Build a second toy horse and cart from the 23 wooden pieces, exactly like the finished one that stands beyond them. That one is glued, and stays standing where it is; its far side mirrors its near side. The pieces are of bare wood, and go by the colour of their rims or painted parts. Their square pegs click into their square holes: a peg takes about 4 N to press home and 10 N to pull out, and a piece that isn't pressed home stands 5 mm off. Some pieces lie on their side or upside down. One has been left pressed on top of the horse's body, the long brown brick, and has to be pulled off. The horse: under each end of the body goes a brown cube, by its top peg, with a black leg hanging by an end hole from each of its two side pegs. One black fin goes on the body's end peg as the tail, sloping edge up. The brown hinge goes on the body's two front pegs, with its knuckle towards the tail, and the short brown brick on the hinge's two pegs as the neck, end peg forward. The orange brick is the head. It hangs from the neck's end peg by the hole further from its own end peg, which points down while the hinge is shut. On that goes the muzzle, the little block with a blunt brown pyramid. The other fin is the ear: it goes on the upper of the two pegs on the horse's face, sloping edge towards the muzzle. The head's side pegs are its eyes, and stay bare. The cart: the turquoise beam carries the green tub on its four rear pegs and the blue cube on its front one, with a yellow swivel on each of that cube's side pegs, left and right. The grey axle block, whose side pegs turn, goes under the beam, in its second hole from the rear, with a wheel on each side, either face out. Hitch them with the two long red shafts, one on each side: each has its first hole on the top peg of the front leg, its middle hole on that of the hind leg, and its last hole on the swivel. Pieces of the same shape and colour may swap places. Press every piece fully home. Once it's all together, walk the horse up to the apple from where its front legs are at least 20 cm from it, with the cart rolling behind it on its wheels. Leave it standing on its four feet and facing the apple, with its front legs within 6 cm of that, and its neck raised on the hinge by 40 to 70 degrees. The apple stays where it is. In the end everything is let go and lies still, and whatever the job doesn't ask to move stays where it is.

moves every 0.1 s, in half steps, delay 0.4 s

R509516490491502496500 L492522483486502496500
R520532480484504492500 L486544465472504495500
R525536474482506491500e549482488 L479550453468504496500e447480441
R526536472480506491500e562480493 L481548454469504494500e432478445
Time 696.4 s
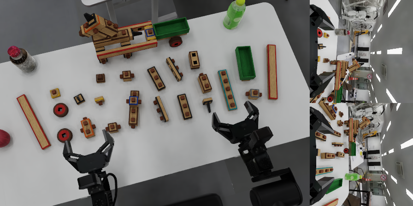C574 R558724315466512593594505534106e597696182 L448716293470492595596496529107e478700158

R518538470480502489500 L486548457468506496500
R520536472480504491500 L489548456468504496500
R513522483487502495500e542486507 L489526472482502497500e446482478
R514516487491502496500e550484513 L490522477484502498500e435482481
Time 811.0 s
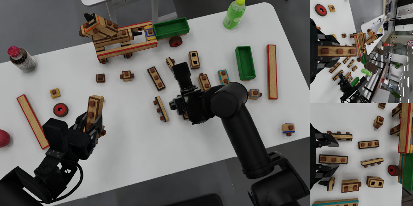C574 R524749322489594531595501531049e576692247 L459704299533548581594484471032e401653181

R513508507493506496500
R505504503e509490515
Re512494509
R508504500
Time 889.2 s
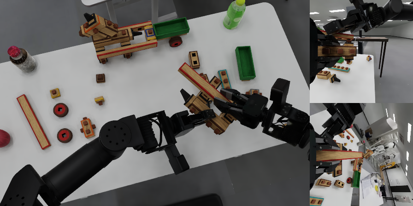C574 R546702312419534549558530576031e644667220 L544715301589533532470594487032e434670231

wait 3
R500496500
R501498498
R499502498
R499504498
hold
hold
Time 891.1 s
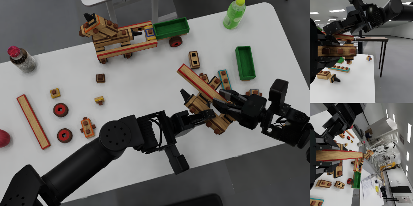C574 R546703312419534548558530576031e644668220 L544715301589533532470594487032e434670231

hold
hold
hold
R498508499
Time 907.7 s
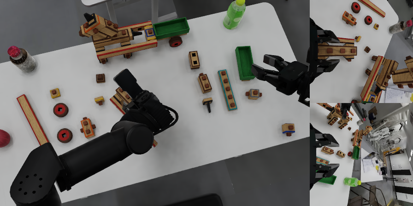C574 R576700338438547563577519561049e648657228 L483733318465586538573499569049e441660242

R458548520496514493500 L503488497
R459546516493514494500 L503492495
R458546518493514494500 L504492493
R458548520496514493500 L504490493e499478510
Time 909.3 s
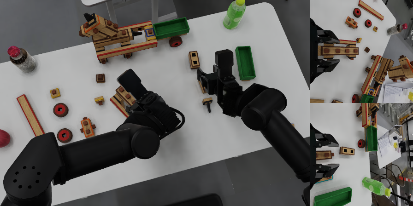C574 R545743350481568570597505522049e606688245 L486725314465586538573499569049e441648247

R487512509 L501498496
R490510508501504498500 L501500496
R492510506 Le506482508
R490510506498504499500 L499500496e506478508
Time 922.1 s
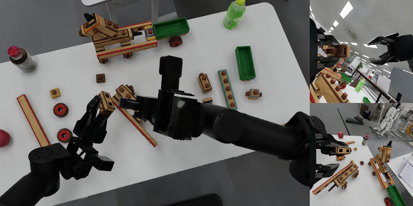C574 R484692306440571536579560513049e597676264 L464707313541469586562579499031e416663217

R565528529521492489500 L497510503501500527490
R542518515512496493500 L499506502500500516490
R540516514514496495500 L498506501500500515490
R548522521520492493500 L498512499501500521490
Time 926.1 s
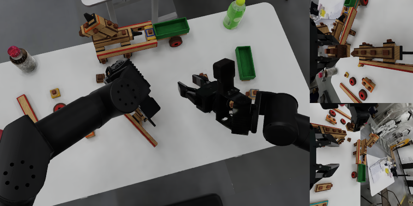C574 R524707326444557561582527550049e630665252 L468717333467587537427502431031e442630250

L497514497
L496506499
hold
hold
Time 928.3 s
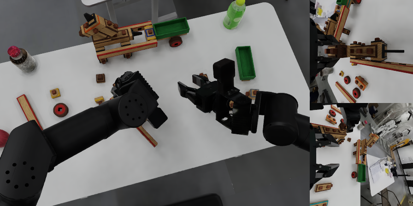C574 R524707326444557561582527550049e630665252 L473722327466587536428501431031e441636249

hold
hold
hold
L502504501
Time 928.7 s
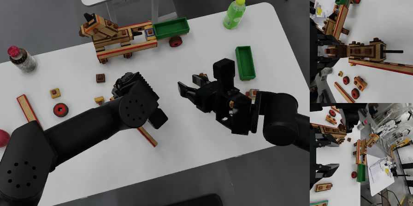C574 R524707326444557561582527550049e630665252 L474724327466587536428501431031e441637249

L502506501
hold
hold
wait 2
L500506500
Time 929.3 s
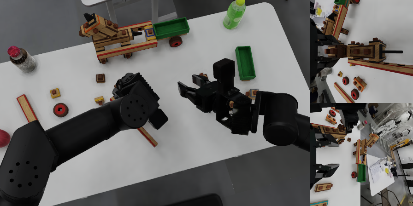C574 R524707326444557561582527550049e630665252 L474725327466587536428501431031e442638249

L500512500
L500508500
hold
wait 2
L501506498498502499490
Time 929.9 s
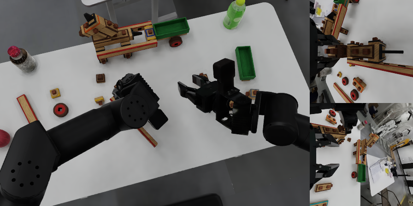C574 R524707326444557561582527550049e630665252 L474726327466587536428501431031e442638249

L501510496
L501514496
L502520494
L502520492496500501490
L501518490494498500490
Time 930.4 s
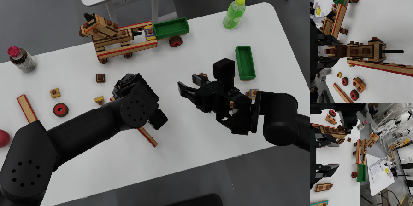C574 R524707326444557561582527550049e630665252 L474726327467587536427501432031e442638249

L501514490496500499490e495518495
L501514488499504498490e488518491
L501514488498502499490
L501514488
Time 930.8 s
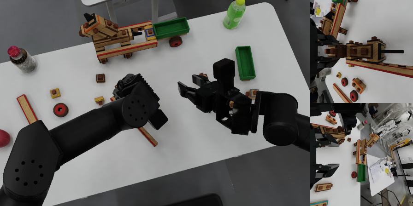C574 R524707326444557561582527550049e630665252 L474727328466587536428500431031e442639249

L500508494498498501490
L499500498
hold
Le495508497
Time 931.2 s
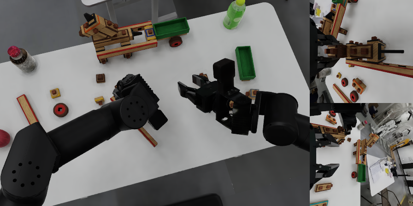C574 R524707326444557561582527550049e630665252 L474727327467587537427501432031e442641249

Le495508497
hold
hold
hold
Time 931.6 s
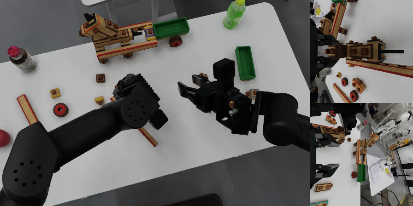C574 R524707326444557561582527550049e630665252 L474727327466587536427500432031e442641249

L501502498500500500519
L500500500500500500519
R526508488504504499500 L502496499500500500516
R552516474506510500500 L502492499500500500505
R569528466505512497500 L504488499
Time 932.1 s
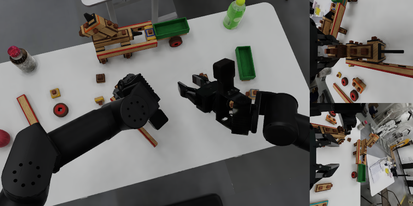C574 R524707326444557561582527550049e631664252 L474727327466587536427500431032e442642249

R545522477501506496500 L503488503
R545520477501506496500 L503488503
R557516473505508497500 L504488501
R569528466505510495500 L504486501e495506497
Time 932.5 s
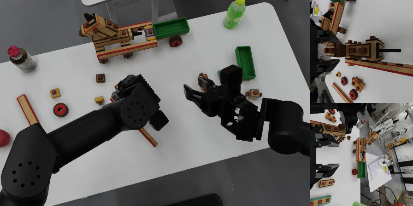C574 R532709322448553566585524547049e635662247 L474727326466587535427499432049e442642249

R546522475503506497500 L501488502e495508497
R546522475501506496500 L504494499
R557518473505510497500 L504492499
R569528466505510497500 L504488499
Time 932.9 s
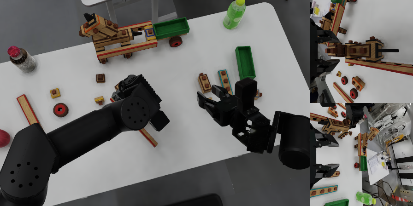C574 R541711318452552570587522544049e641659242 L475726326466587535427499431049e441641249

R544522472501506496500 L503490503
R546522475501506496500 L503488503
R555516473505508497500 L504486501
R569530464503510495500 L504484501
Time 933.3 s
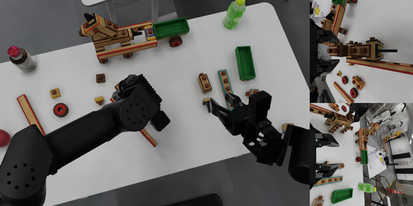C574 R553715313457549576590519539049e646653236 L475725325466587535427499431049e440642248

R546522475503508497500 L503488503
R547522477501508496500 L503488503
R558520474505510497500 L503488503
R573528467505510495500 L504486501e495506497
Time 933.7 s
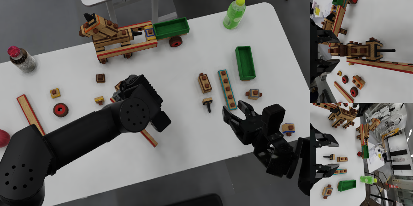C574 R563718308462547579592516535049e649649233 L476723324466587535427499432049e440641248

R548524475501506496500 L501488502e495508497
R547522477501508496500 L504494499
R558518476505510497500 L504492499
R571530467503510495500 L504490499
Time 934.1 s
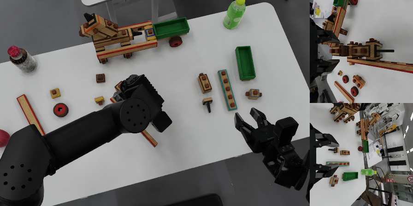C574 R571721304467545583594514530049e651647230 L476722324466587535427499431049e440641248

R547520477503506495500 L504490501
R547522477503508497500 L503488503
R558522476507510498500 L501486502
R568534468505510495500 L502484501
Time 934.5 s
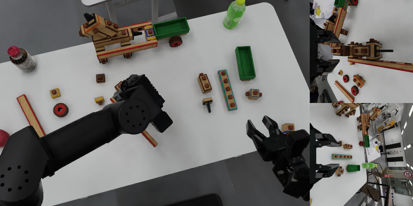C574 R583725298473542587596511524049e652645228 L477721323466587535427499431049e439642247

R545524479501508496500 L501488502
R544526481503508497500 L503488503
R555528481507510498500 L504486501
R567542474505512495500 L504486501
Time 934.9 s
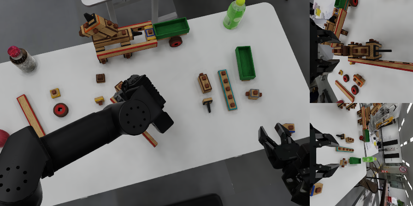C574 R594728294479539590598508519049e652647226 L477720323466587535427499431049e439641247

R542526482503508497500e498522477 L503490503
R537534487505510497500e493534471 L503488503
R546546491507512496500 L504486501
R551556488507514496500 L504486501
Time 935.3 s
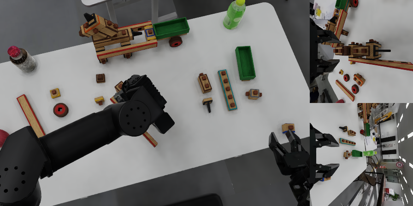C574 R604734290486535592599506513049e651651223 L478718322466587535427499432049e438640247

R532534496505508497500 L501490502
R521532499505506497500 L501490502
R519530505505508497500 L502488501
R515530506504508499500 L503490503e497506497
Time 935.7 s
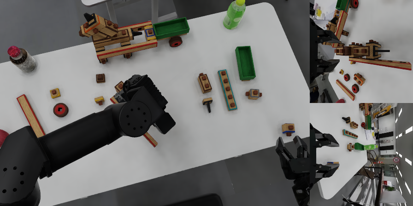C574 R611741288493532594600503507049e650658218 L479717322466587535427499432049e438640247

R514522508504506499500 L503490503e499508498
R513520507504504499500 L502496501
R509514506
R509512506502504499500 L502496501
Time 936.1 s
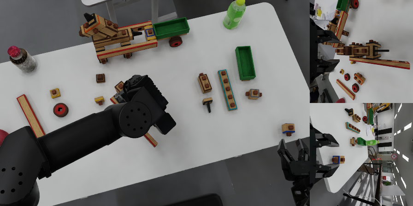C574 R616748288498530595600502502049e646666215 L479716322466587535427499432049e438640247

R509510506 L502496501
R507510504504504499500 L502496501
R509510504 L500496500
R505508503
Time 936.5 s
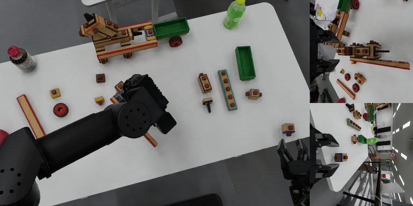C574 R618752288500528596600501499049e643671213 L479715322466587535427499431049e437640247

R503500505
R501498504
R501498504
R501498504
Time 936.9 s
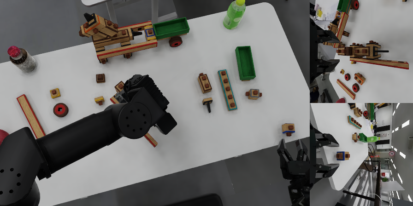C574 R619754288502526596600501497049e641674212 L479715322466587535427499432049e437640247

R503498503
hold
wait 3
R500504516
R501506527
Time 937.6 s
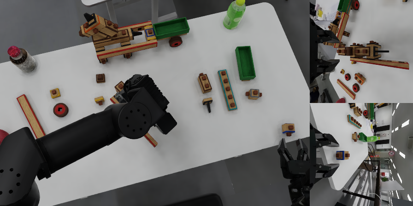C574 R619754289503526597600501497049e640674213 L479715322466587536427500431049e437640247

R501506529
R500506523
R499506518
R500504516
R500504515
R500504515
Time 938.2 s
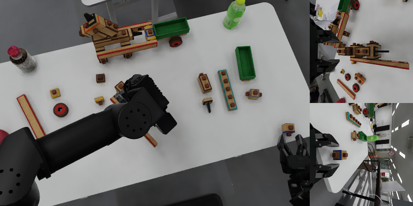C574 R620755294503526597600501497049e640675214 L479715322466587536427500431049e437640247

R498506514
R499504510
R499502504500502500460
R500502500500502500460
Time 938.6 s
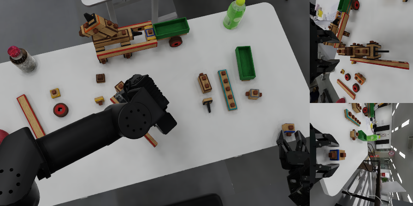C574 R620756297503526597600501497049e639676215 L479715322466587536427500431049e437640247

R498502499498500499463
R498502499498500499470
R498502499500500500470
R500502500500500500470
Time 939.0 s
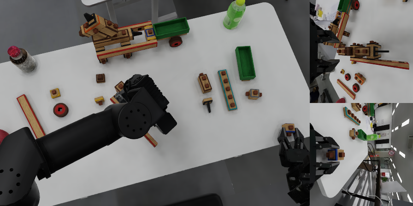C574 R620756299503526597600501496034e638677215 L479715322466587536427500431049e437640247

hold
hold
hold
hold
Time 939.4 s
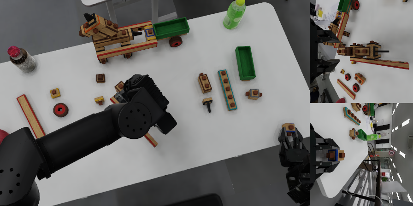C574 R620756299503526597600501496031e639676216 L479715322466587536427500431049e437640247

R500476500
R501452498
R491446504496490493490
R482458506488484484490
R476470512484480481490
R471482517485476479490
R470490519483476479490
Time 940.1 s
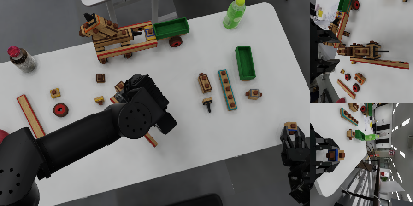C574 R619751299503527596600499497031e642671217 L479715322466587536427500431049e437640247

R470490519483476479490
R468486521485476479490
R470488521483476479490
R469488523483476479490
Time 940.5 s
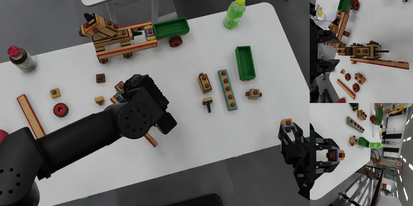C574 R614748300494540592598485513031e649658223 L479715322466587536427500431049e437640247

R469484525485476478490
R467484524485476479490
R467484524485476479490
R468484527487478480490
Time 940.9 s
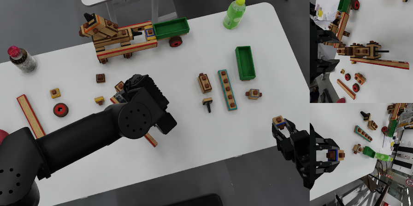C574 R608748303486555582590473534031e651648228 L479715322466587536427500431049e437640247

R466484526487478480490
R466486526485476479490
R462484527485476479490
R461484529486476482490
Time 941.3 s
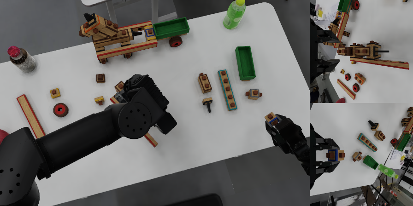C574 R602748305482569570577465553031e652642231 L479715322466587536427500431049e437640247

R459484529486476482490
R462486527487478480490
R458486528486476482490
R458488528484476481490
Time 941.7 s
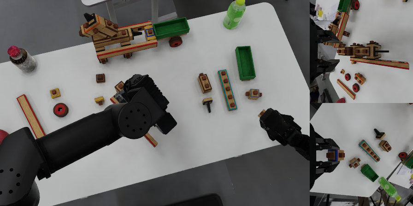C574 R597747308484581556560463571031e650643235 L479715322466587536427500431049e437640247

R460490525484476481490
R459490524484476481490
R462492525485478479490
R460492525485476479490
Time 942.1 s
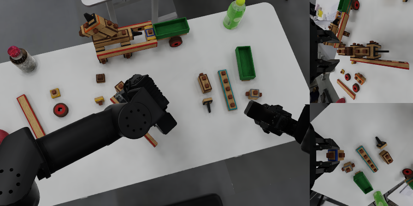C574 R591747312490591540538466586031e644651242 L479715322466587536427500431049e437640247

R463492523485476479490
R465492524483476479490
R465492524483474479490
R466490526485474478490
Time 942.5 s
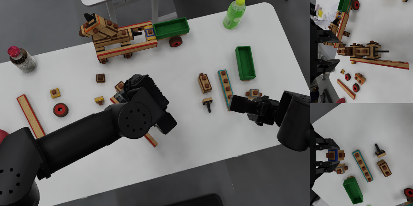C574 R585746314498596528520473594031e637655251 L479715322466587536427500431049e437640247

R466492526485474478490
R467496524485476479490
R471500524487478480490
R481502518491484485490
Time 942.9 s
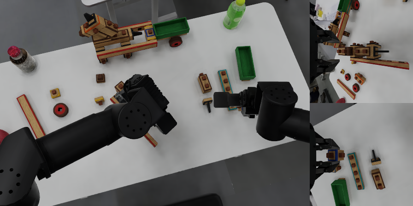C574 R579745317510599514500486599031e626654263 L479715322466587536427500431049e437640247

R489506512497492495490e479508509
R497512505
R498518499
R496518499498498499490
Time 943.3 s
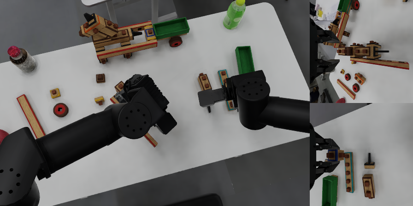C574 R573745321524597505482499598031e614652272 L479715322466587536427500431049e437640247

R496518501
R496516499
R499510498
R498506499
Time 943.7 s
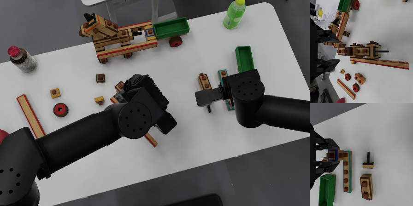C574 R573747321524597505482500598031e612653272 L479715322466587536427500431049e437640247

R498504501
hold
R496502499
hold
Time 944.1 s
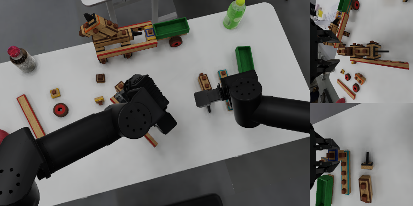C574 R573749321525597504482500598031e611654272 L479715322466587536427500431049e437640247

hold
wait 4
R500500500
R502500499
R502504499
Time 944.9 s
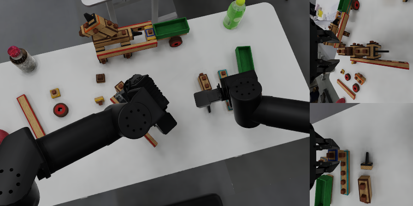C574 R572750321524597504481500598031e611654272 L479715322466587536427500431049e437640247

R502506499
R504506501
R502502501
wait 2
R502502501
R500504500
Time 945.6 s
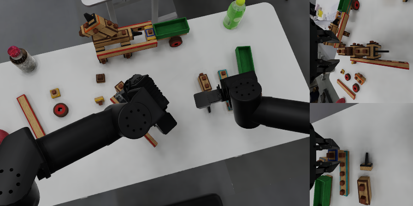C574 R572751321524597504481500598031e611655272 L479715322466587536427500431049e437640247

R500506500
R500506500
R502506501
R500506500
R501508498
R501512498
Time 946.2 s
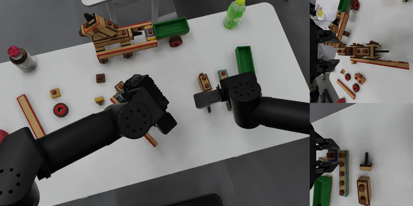C574 R572751321524597505481500598031e611655272 L479715322466587536427500431049e437640247

R501514498
R501514498
R501510496501498498490
R501508496501496498490
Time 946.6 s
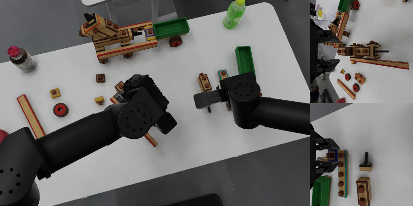C574 R573753321524597505481500598031e610656272 L479715322466587536427500431049e437640247

R501506496499500502490
R501506496498506506490
R501506496496502501490
R501506496493496496490
